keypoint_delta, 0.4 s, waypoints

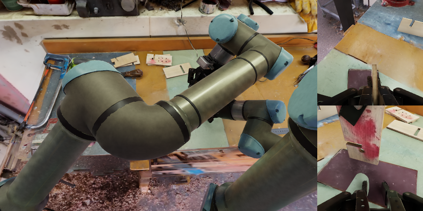R 208 727 392, -57 71 42, 60 0 80, 28. L 138 625 407, -49 82 -32, -55 0 84, 7. Camera 742, 2 87 49, 100 -2 0

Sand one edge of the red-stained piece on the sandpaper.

R500500500497500496503500503 L499512498504501495496501507
